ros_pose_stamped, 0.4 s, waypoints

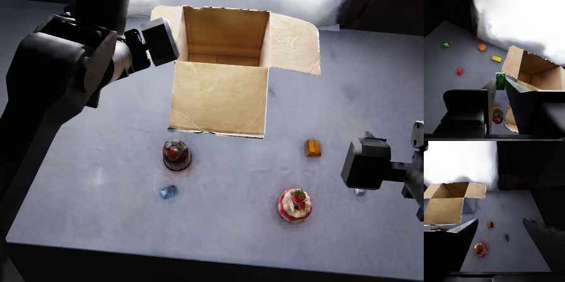R 352 -247 286, 78 1 -63, 0 -100 -2, 85. L 486 174 250, 63 8 -77, 33 -93 18, 13. Camera 148 -1 747, 37 3 -93, 9 -100 0
right_pose: {position: {x: 0.3520, y: -0.2466, z: 0.2864}, orientation: {x: -0.902, y: 0.007, z: -0.431, w: 0.010}}
right_gripper: {position: 0.0851}
left_pose: {position: {x: 0.4863, y: 0.1737, z: 0.2498}, orientation: {x: 0.922, y: 0.191, z: 0.335, w: 0.028}}
left_gripper: {position: 0.0133}

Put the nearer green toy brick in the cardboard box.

right_pose: {position: {x: 0.3520, y: -0.2467, z: 0.2864}, orientation: {x: -0.903, y: 0.007, z: -0.430, w: 0.010}}
right_gripper: {position: 0.0860}
left_pose: {position: {x: 0.5846, y: 0.0715, z: 0.1923}, orientation: {x: 0.915, y: 0.029, z: 0.401, w: 0.018}}
left_gripper: {position: 0.0000}
